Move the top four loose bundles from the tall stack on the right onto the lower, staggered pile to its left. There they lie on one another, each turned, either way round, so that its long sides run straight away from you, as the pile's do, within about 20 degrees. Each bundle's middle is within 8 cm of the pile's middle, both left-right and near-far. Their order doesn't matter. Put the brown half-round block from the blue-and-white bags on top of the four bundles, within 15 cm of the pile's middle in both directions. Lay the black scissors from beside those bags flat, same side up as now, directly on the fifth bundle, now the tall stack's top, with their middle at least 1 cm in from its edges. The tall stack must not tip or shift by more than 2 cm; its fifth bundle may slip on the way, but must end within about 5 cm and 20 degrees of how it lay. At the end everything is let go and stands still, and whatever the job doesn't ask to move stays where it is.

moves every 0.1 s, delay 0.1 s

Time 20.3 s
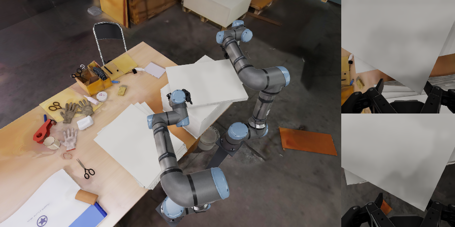C558 R619765529505595470447528580088 L503763433493590543552540424087

R493504514497488518490 L506507486500489481490
R488506514496484524482 L511511486499485475482
R484507513496481528482 L515512487499482470482
R482508511496480530479 L517513488498481468479
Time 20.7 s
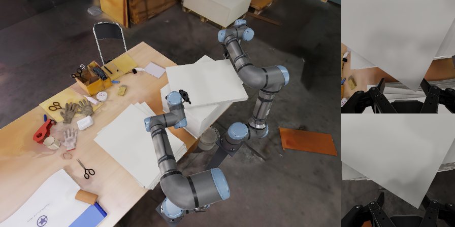C558 R617766532494594467435521573078 L504765430504591542564530430077

R481508510496479531484 L517513489498481467484
R482507507496482527485 L516511492498483471484
R484505505497485523489 L514509495499486476489
R489503503498490516493 L510506497499490483492
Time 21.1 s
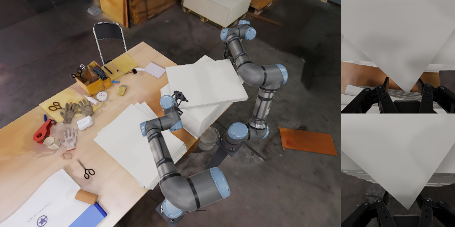C558 R613768534477589462421506561061 L508768428520588543580511440061

R493502501499494510500 L507504498500494490500
R496501500499496505500 L504502499500496494500
R497501500499498503500 L502501499500498497500
R497500500
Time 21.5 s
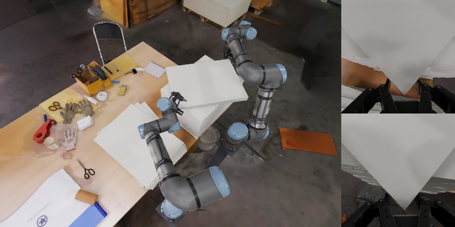C558 R612768535472587459418500557059 L510769428525586544583504445057

R498500500
R498500500
R498500500
R498500500
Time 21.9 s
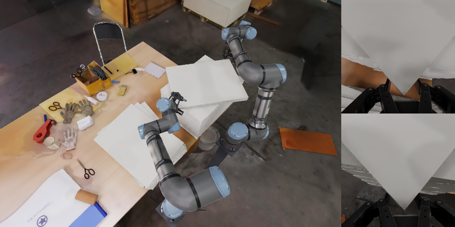C558 R612768535472587459417500556059 L510769427526586544584503445057

R498500500
R497500500 L501500500
R497500500
R497500500
R498500500
R498500500
R498500500
R498500500
R498500500
R494500496 L503500504
R494500496 L504500505
R494499496 L504500505
R494498496 L504499505
R494496496 L504497504
R494494496 L504495504
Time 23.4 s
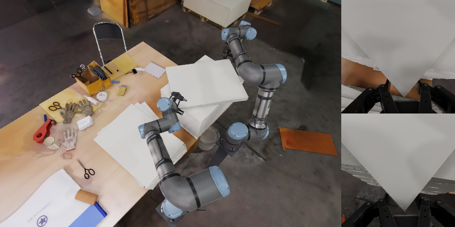C558 R611769534472587459417500556059 L510769428525587543584503446058

R494491496 L504491503
R495488496 L505487504
R495481497 L505481504
R495476497 L504475505
